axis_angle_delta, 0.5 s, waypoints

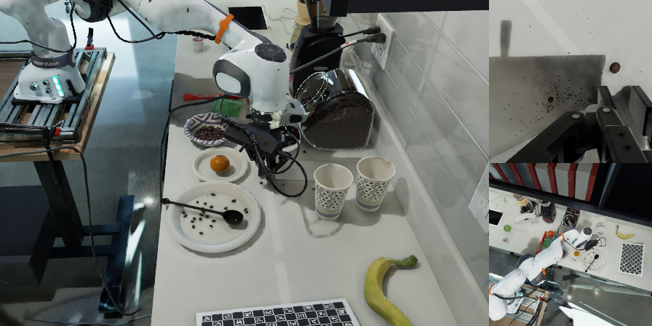R 626 -480 18, 0 0 -100, -77 63 0, 20. Camera 505 -1374 808, 6 76 -64, 100 -7 0

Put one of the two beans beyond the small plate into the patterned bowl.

position: 0.8 -0.6 1.2; rotation: 0.40 0.91 0.12 0.3; gripper: 2.1
